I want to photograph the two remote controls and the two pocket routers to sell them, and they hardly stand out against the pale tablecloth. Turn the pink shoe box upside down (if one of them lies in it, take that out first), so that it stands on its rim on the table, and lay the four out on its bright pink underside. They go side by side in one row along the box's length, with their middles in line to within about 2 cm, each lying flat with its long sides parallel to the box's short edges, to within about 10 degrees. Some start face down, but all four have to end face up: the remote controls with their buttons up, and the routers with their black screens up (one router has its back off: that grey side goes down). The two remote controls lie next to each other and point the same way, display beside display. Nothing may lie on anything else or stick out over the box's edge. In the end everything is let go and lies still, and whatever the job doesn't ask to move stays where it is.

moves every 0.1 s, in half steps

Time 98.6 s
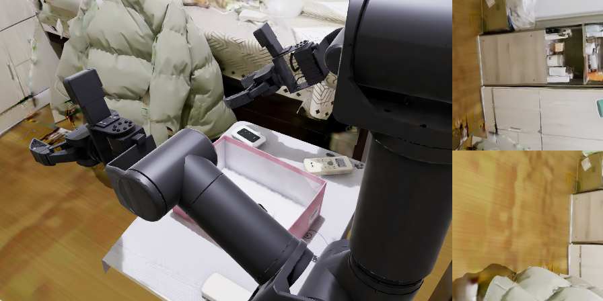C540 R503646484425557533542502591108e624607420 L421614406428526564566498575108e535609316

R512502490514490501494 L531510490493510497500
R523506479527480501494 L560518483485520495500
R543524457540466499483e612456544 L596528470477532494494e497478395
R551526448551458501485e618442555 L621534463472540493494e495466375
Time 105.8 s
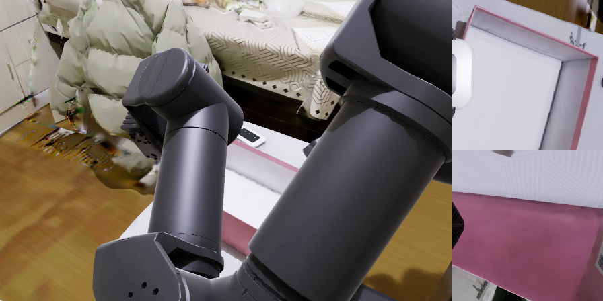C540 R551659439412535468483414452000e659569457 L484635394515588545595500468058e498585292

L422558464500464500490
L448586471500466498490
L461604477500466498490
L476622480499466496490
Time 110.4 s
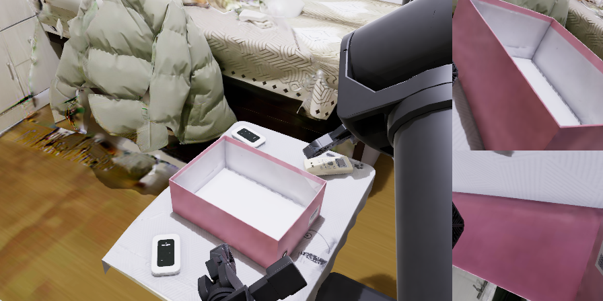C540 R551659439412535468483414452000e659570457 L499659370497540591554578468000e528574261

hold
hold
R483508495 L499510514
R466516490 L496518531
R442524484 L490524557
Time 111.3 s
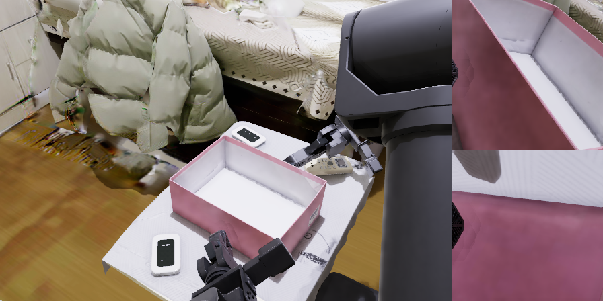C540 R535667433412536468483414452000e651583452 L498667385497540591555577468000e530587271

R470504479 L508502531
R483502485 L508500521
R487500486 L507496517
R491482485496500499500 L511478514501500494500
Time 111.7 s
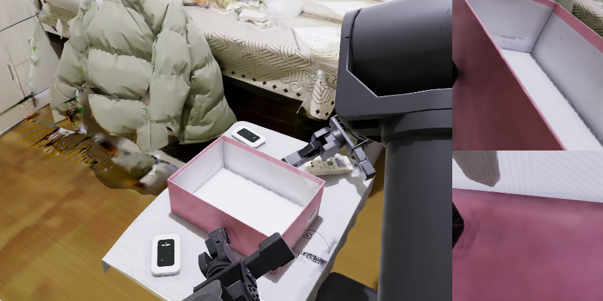C540 R532667432412536469482414452000e650585452 L498668387496542591555577467000e531588272

R495466485491502498500 L512460512502498489500
R497440486478504494500 L514432512504494477500
R497424486468508490500 L514416512503488463500
R495412487456514484500 L514404512503482449500
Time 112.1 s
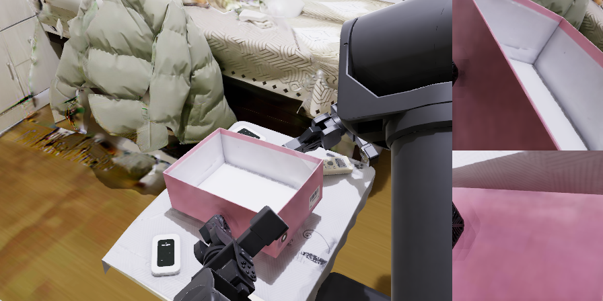C540 R531656433413538469471409470000e653579455 L497657387496544590573562473000e532583267

R497410484447518477500 L516400509501478439500
R497422484445518478500 L516410511502476436500
R497436484443518478500 L516424511502476436500
R497448482443520478500 L514434512500476437500
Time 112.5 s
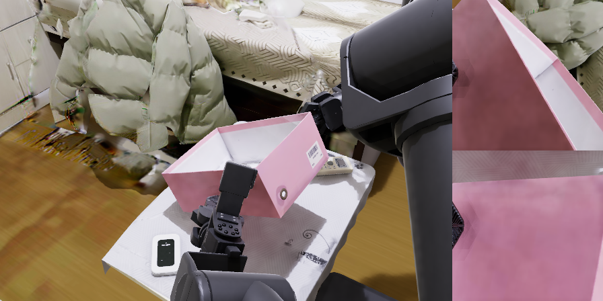C540 R530643433414541468453413514000e657572458 L497644387499548588597521490000e535577262

R495450483445520478500 L511436514500474437500
R497458484445520476500 L512444518500474437500
R497460486445522478500 L512450518500474437500
R500466488447522477500 L508456521501472439500
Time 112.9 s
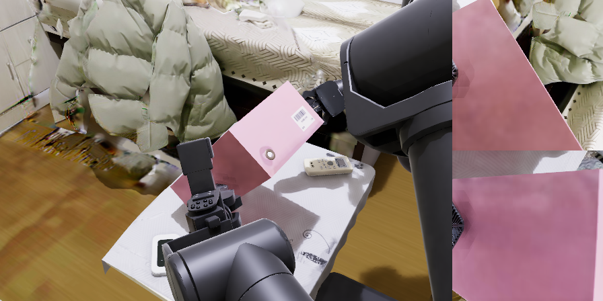C540 R530637433417544467445437554000e659570457 L497637387502551586595474514000e538580263

R499466486445524478500 L506464521499472439500
R498472488445524478500 L506470519499472439500
R495476487445524478500 L503472518499470439500
R494476489445524480500 L505476515498470437500
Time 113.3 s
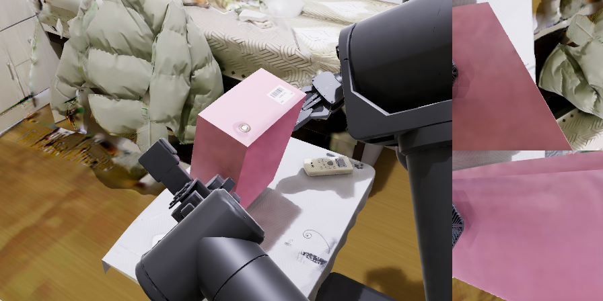C540 R530635434419547466450475583000e662570454 L497635388504555583568438538000e541590272

R495478487445526478500 L503474516500468437500
R493478487447526477500 L503474518501468439500
R491476485447524477500 L503478518499468439500
R490476488447526477500 L507482517496468438500
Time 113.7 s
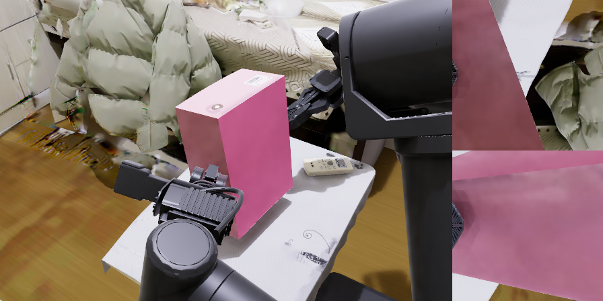C540 R531635434421550464469519593000e662573449 L494632389505556582523419554000e543597282

R488476492449526479500 L515490517494470436500
R487480494449528479500 L519500517494470438500
R483486497449530477500 L521504516493468438500
R483494497449528477500 L519510517493468438500
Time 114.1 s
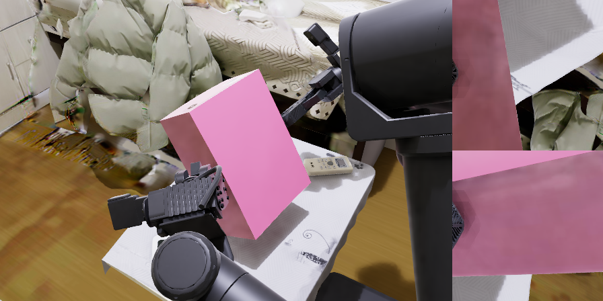C540 R530635433424552462497556583000e659580445 L494634390509560580471425559000e545598282

R486502499449530477500 L521510523495468440500
R488512500449530477500 L519518523493466440500
R489520498449530477500 L516522521491466441500
R488524500449532475500 L515524517491466441500
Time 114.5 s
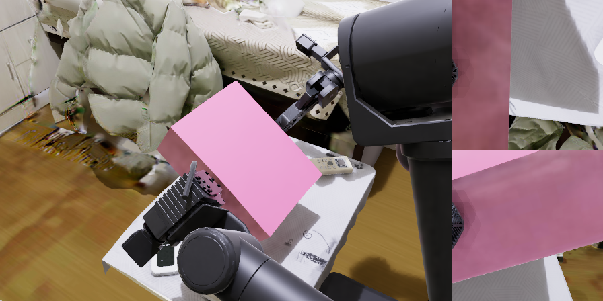C540 R529640435425554461528579555000e653589440 L494641391514562577427453551000e551601288

R489530498448532473500 L511522516491464443500e507508517
R494546491448530473500 L507530515492462445500e496506511
R493556487448530473500 L508544513490464445500
R493562487457524478500 L507550515491470453500
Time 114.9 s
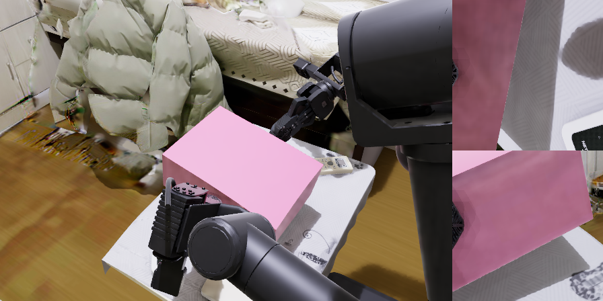C540 R529650436427555460554583516000e648594437 L494651391516564575404491528000e553603293

R493562487464518482500 L507550517493476463500e483510519
R493548485475512488500 L507540517498486476500e478504502
R493534483487506494500 L510530512499496486500
R493520483492500501500 L510520512503500493500
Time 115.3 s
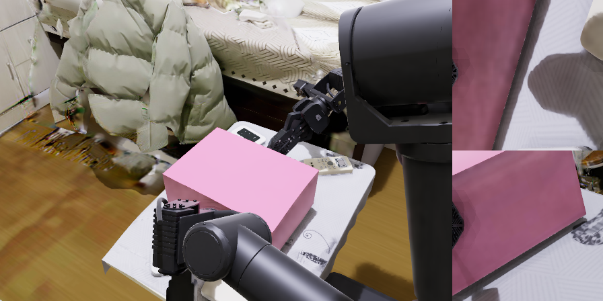C540 R529661437428556459561579500000e644596436 L493660391518564575402507518000e550604295

R493514483 L511512514
R497504486 L507508507
R502498489 L502504502
R507496497 L497500493
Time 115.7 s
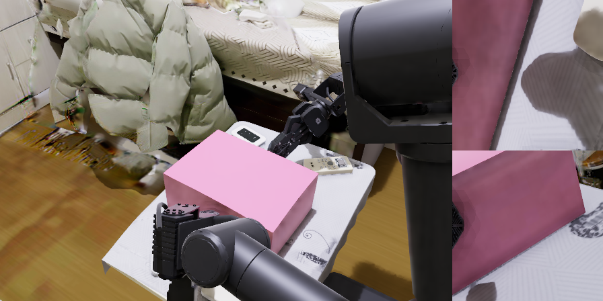C540 R529663437428555458560580500000e644596437 L494662392519563575402507518000e550604295

R511496506 L489498486
R507498507 L488498490
R505502507 L493500497
R502500502
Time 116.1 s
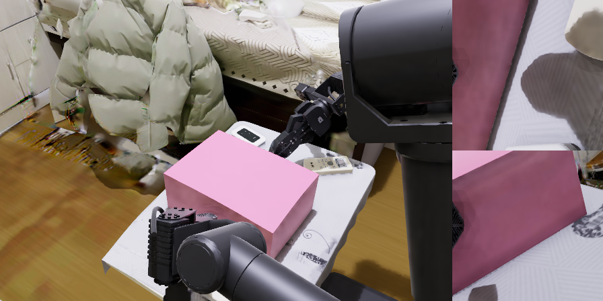C540 R530662437428554457560580499000e644596438 L493662390519563575402508519000e549604294

hold
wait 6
R510500510502500500514 L492498487
R518500521502500500505 L483498477498502502500
R541500523523484502511 L497500462493524518514
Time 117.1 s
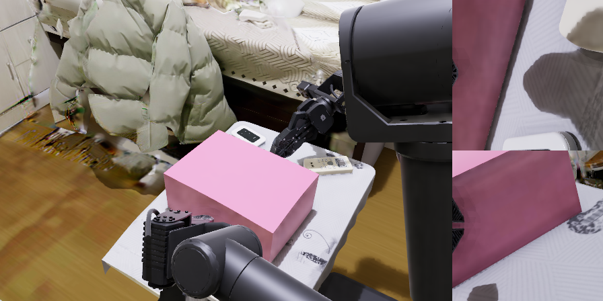C540 R533662440428556458560580504006e646594439 L491661387520564574403505522001e547603292

R561498519542470504507 L514498457487544531510
R570492517552464507520 L526498452485552537518
R574492513554462506516 L532494455485556539512
R575492508554462506524 L536496455485558539518
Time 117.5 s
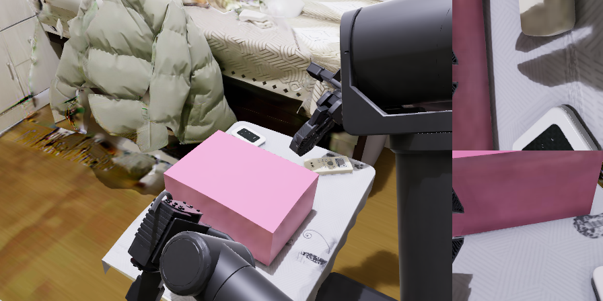C540 R547662444436568464549572548025e656585442 L495660378525577558419484557019e539597282

R574492506554460506517 L534494455485558539513
R576492504554460504524 L534496455485558539519
R576492504552460505517 L534494455485558539513e454444448
R578494502552460505524 L534494455485556539519e454442450
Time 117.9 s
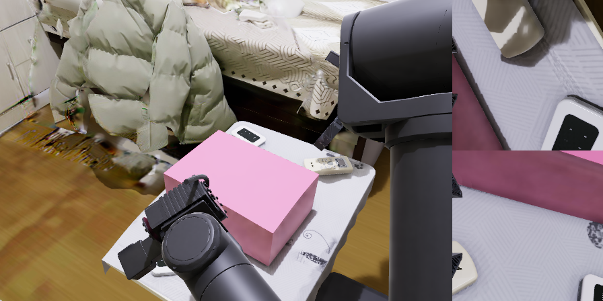C540 R562660447442578477527546585051e668570441 L500659369520590539457473586039e531588272

R579496499552462505517 L534494455485558539513
R580496495549462503524 L537494458487558539519
R582496495549460503517 L535492459487556539513
R568498493539468503519 L537492457487556537519
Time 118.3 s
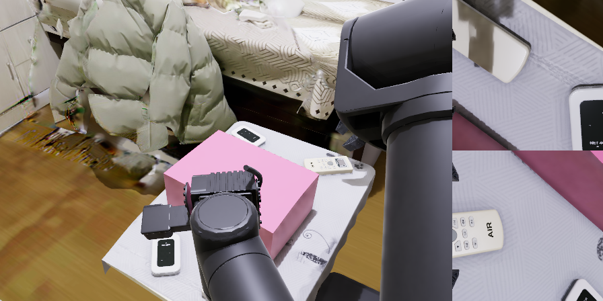C540 R575659450442581492499509600076e677552439 L505658360504597524503476597058e525578265

R559502489529476501512 L537492458487558537513
R533502494514488499507 L537492458485556537519
R517506491 L539490458485556537513
R504502497 L536492465489546529514
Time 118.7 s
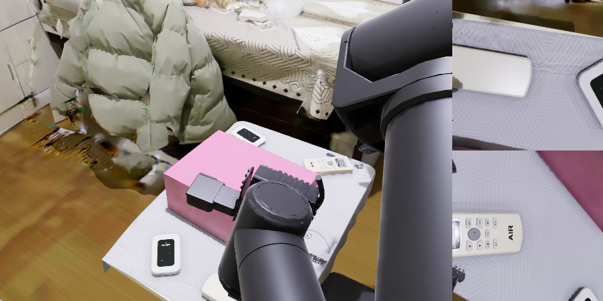C540 R581659449443582495491500600085e678545437 L509657352485598516542492590076e522571261

L532494474492536520509
L520498486496518511506
L513500495
L506500499
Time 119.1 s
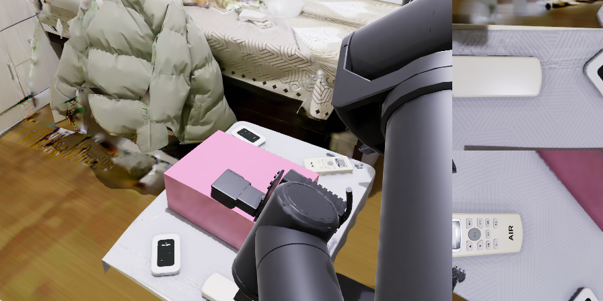C540 R581659449443582495491500600085e678546438 L513656348478596515556500583085e522567259

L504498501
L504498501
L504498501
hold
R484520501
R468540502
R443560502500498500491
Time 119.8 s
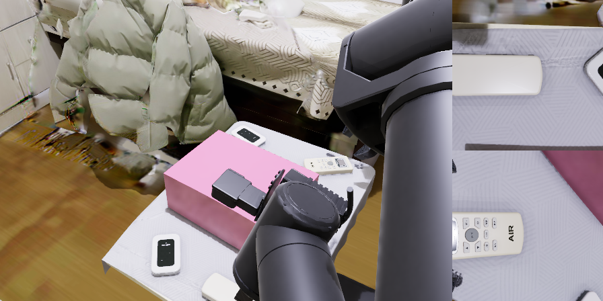C540 R578665449443582495492500600085e676552440 L513656348478596515556500583085e522567259

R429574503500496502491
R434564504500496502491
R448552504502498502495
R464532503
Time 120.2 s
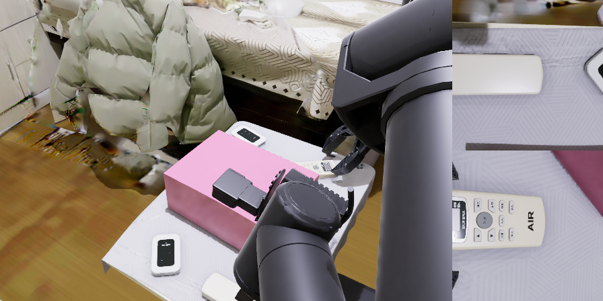C540 R567677449443582494490500599076e669567444 L514656349478596515556500583085e522567259

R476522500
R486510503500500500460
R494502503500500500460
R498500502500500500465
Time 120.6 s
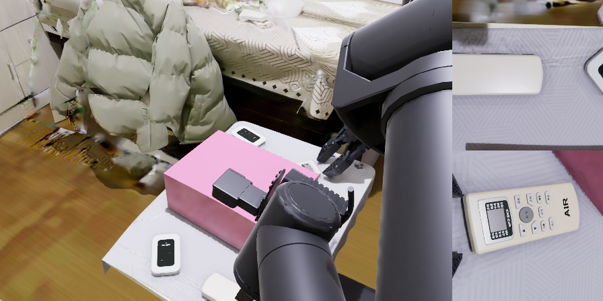C540 R565679449443582494490500599049e667570444 L514656349478596515556500583085e522567259

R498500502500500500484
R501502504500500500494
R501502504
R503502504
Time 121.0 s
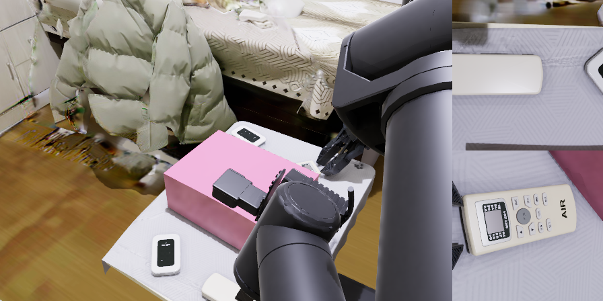C540 R565679448443582493489500599034e667570444 L514656349478596515556500583085e522567259

R503502504
R503502504
R503502504
R503502506
R503502504
R503502504
R503502504
R503502504
R503490504502502500519
R503476504502502500519
R485466495500496500537
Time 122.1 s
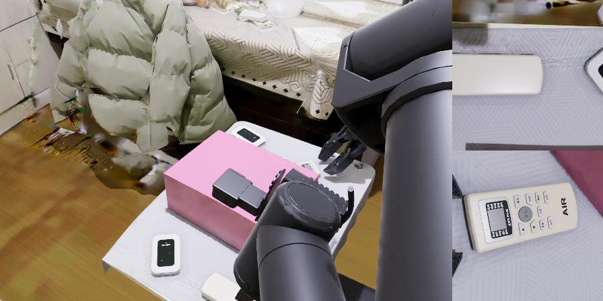C540 R566677449444582495490500599051e667569445 L514656349478596515556500583085e522567259

R470464491500490502527
R435474482498482502518
R414488473498478502507
R408496475501480504500
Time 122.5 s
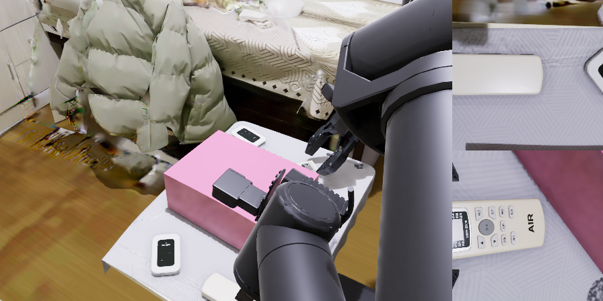C540 R555674445445583488478500598074e662573450 L514656349478596515556500583085e522567259

R420502476501482504500
R440512483499490504500
R455518488499496504500
R471518487
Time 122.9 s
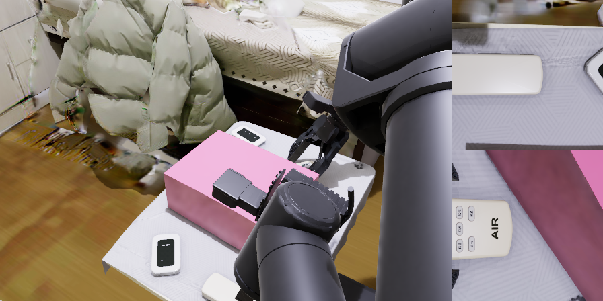C540 R545678443445582485473500596074e654581452 L514656349478596515556500583085e522567259

R478512490
R486504492498498502460
R491500494500498502460
R493496495500498502466
